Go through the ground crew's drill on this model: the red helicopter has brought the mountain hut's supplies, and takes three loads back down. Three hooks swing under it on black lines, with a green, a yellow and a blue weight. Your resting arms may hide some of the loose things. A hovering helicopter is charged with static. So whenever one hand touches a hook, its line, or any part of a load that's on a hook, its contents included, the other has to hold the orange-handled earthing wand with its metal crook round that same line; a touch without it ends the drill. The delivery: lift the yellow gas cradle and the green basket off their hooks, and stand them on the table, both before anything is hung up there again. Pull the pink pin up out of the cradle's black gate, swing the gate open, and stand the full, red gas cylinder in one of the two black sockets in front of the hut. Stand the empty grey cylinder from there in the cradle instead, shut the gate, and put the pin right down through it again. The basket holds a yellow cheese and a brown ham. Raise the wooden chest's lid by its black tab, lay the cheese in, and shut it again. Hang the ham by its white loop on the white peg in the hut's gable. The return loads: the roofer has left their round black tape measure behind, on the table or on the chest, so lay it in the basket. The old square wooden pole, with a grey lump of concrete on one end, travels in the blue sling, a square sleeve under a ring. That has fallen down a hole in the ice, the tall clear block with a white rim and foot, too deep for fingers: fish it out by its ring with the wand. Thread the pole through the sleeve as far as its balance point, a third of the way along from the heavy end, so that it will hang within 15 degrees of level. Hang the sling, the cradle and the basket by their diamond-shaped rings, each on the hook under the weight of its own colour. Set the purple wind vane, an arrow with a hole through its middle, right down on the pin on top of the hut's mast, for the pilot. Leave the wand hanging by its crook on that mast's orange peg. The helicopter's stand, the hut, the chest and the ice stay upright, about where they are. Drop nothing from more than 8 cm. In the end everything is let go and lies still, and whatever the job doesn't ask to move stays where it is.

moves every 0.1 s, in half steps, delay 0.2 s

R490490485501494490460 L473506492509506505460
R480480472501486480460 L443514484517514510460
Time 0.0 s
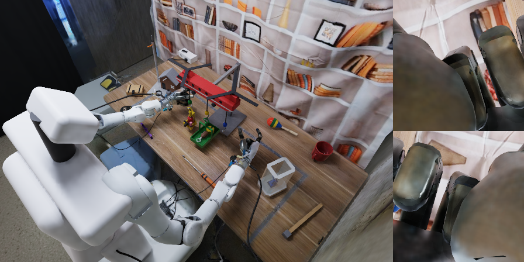C553 R566758443474493596411463474096e489736311 L499758508592477468538537585096e366737439

R483484468499486480462 L438518486518514512462
R487488465499488480480 L436516487518512512480
R481484466501488476494 L433510481520514511493
R485488468499490478500 L435512485518514512500
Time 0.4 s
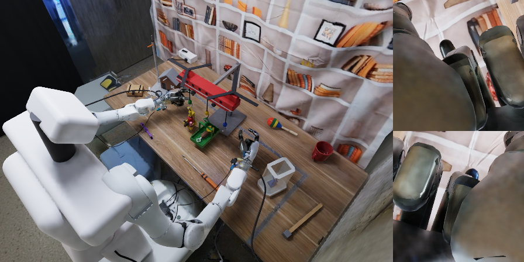C553 R561754438464496593410476464031e491735308 L489761505590488458544530585032e358735441

R483490468499490478500 L435510485517514510500
R481490466499490476500 L431508483520514511500
R482492468499492478500 L431510485518512512500
R482496468497492478500 L431510483518512512500
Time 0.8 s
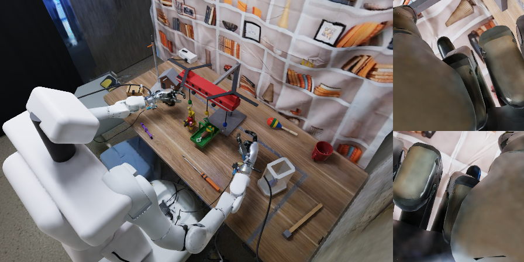C553 R557751432457503590410491457032e492733305 L476762502585501448551522583032e349730442

R478498469497492476500 L429510480520514511500
R480498468497492476500 L427510484520514511500
R478504469495494476500 L427512484518512512500
R475508467493496477500 L427516484518512512500
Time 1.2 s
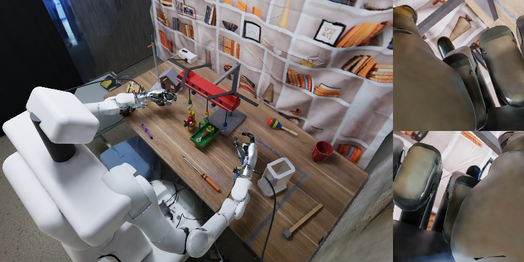C553 R552750426452513587413506451032e493731301 L462763498579515441557515581032e340724443

R471508468493496477500 L427516482520512513500
R467510468491496477500 L427518484520512513500
R465514468491496477500 L427518484520512513500
R465516468489496477500 L429520482518510514500
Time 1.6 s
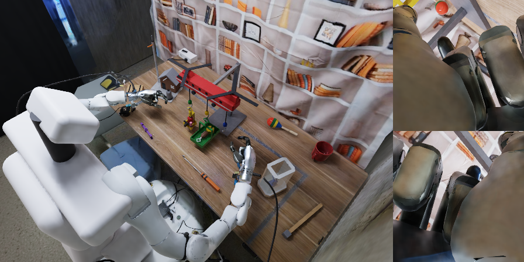C553 R547752420453526584416518448032e494729295 L448766494572530437563509577032e332717444

R463522469487498478500 L429524482518510514500
R461526469485500478500 L431526479520512513500
R462526471485500482500 L437524482518510512500
R457530470481500482500 L439528482520510513500
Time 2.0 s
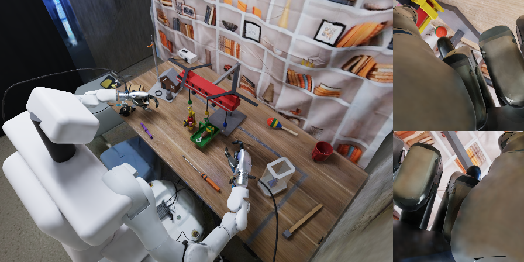C553 R540756415458542581421527445032e492725286 L434770490563545437569504572032e327710444

R455536468477502481500 L438536476523512517500
R460530475482502486500 L453528482518508514500
R456534474478500487500 L464530477518510514500e480490485
R452542470472502484500 L465540468523514517500e477492479
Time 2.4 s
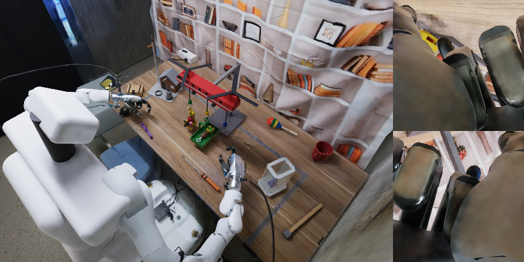C553 R532763409465557574424529442032e490718275 L423776486553560440574501567032e323705443

R463528477480500489500 L477524483516508510500
R459530477479500491500 L494518485515506508500
R462542473470502486500 L501532476520508513500
R452542470466502487500 L503520479511506509500
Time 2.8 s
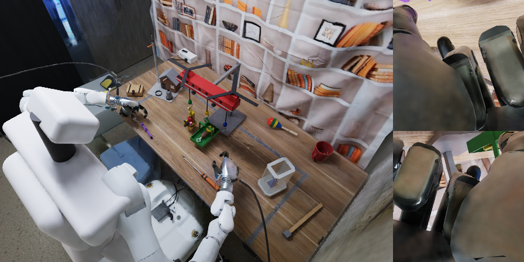C553 R526770405473572564425526439032e487711268 L419783482542573446579500562032e320703441

R454540472466502489500 L503502492e496512488
R468522484479500495500 Le501516490
R472516488481498497500 L502496502
R480522485475500493500 L503494504
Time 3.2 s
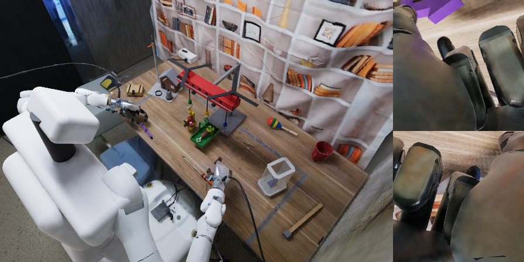C553 R519778400480586547427518435032e487705263 L419787479538577448580501560032e318703439

R478518487479500493500
R478512489481498495500
R482514488479498497500
R487508492483498496500e501506504
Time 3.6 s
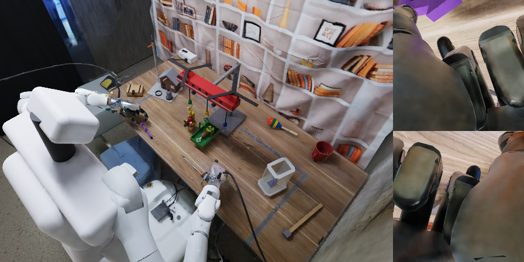C553 R515783396484594531427510432032e488703263 L419786480538577449580500560032e318703439

R489504495487500496500e496512503
R494500501494502499500
R494500499490500497500
R495504493483498496500 Le501510496
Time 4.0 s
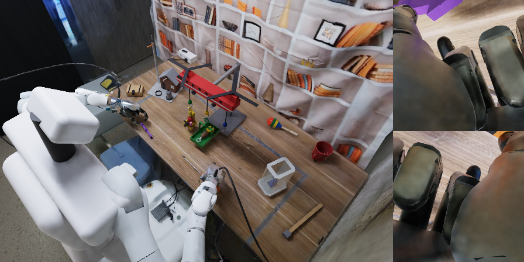C553 R514784394486596523427506432032e489703263 L419786480538577448580500560032e318704439

R493502495483498496500e510508511 Le501510494
R496498501492498497500e497516506
R495496507
R499498504
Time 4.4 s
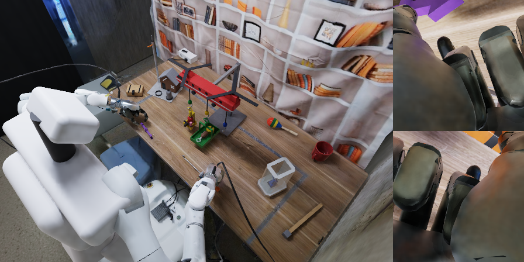C553 R513785393488599512428500431032e491703265 L419786479538577448580500560032e318704438

hold
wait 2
R495510505 L509516489
R491520509 L517532479
R491532507 L519534477498502498500
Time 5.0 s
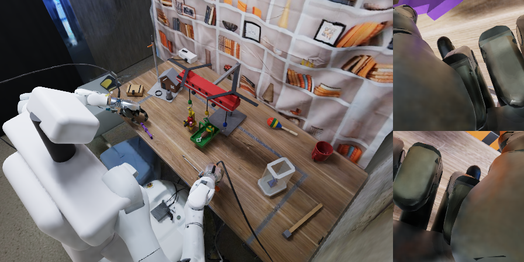C553 R513786393488598513428500431032e490705265 L419787479538577449580500560032e318706438

R495536507 L518526481
R497532505 L513520490
R497526505 L509516493
R499520504 L504510497
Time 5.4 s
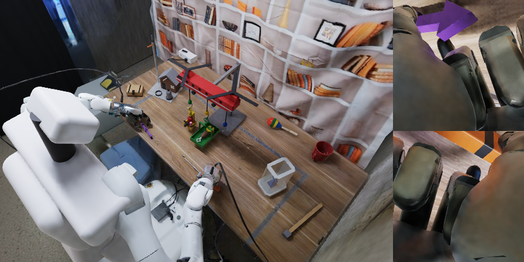C553 R511793395488598513428500431032e490708267 L423793475538576448581500558032e320709437

R498516502 L500504500
R498508502500500500468 L498502502500500500468
R500504502500500500468 L498502502500500500468
R502502500500500500491 L498502502500500502495
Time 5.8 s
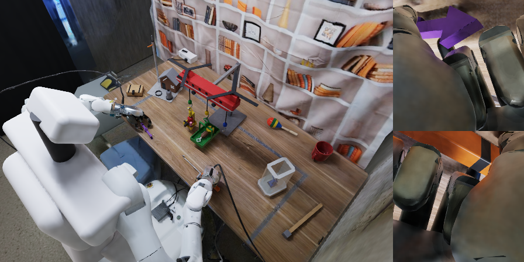C553 R511795395488598513428500431013e489710268 L423793474538576448581500558009e321710437

R502502498500500500491 L498502500500500502495
R502502498500500500491 L498502500500500500495
R502486498 L498488500
R500472498 L498472500
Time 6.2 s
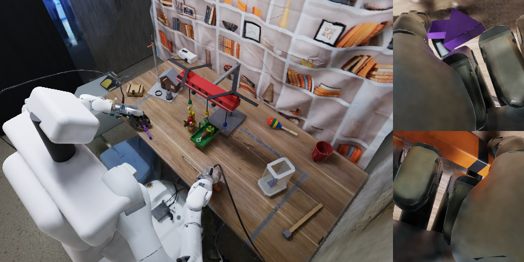C553 R511795395488598513428500431013e490710268 L423793475538576448581500558008e320709437

R500460500 L498464500
R500458500 L498464498
R502474500 L496480499
R500490502 L496494499
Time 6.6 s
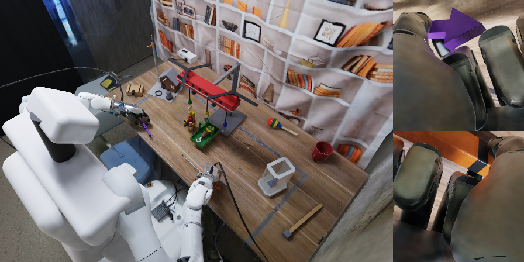C553 R511788395488598513428500431013e490708267 L424786475538576448581499558008e318706437

L496504501
L498502500
hold
hold
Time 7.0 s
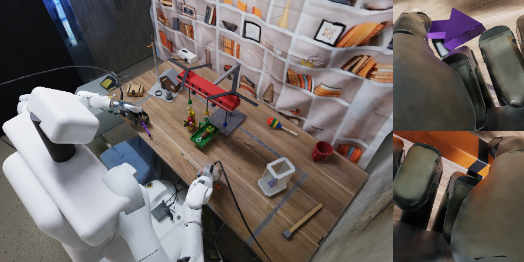C553 R511788395488598513428500431013e490707267 L423786475538576448581500558008e318705438

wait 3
L504488526
L509474553
L511474549
L520456556502498498495
L528436569501496496495
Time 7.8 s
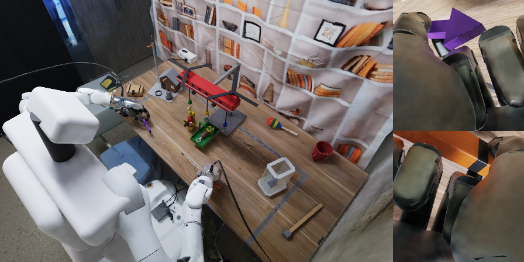C553 R511788395488598513428500431013e490707267 L424782482538576448581500559008e320704441

L534414584503494494495
L531412580503494492495e519500522
L529410579503494492495e519504518
L531402580503492492495
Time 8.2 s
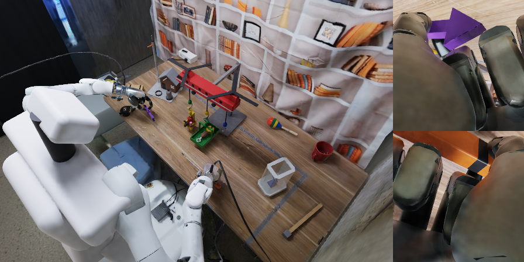C553 R511788395488598513428500431013e490707267 L429768495542575448579498561008e324702446

L527400581503492494495
L525402577503492494495
L521404578501492494495e525502523
L517406576501492494495e530508524
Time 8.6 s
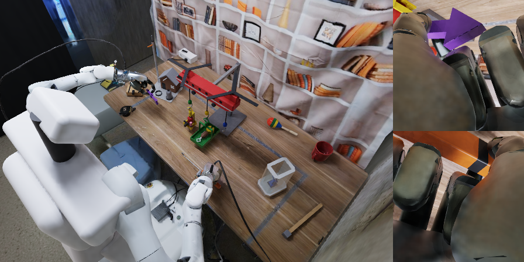C553 R511788395488598513428500431013e490707267 L435749510548573451575494565008e328700451

L517396582501490492495
L515396583503490494495
L509402582501490496495
L507404582501488496495e541494533
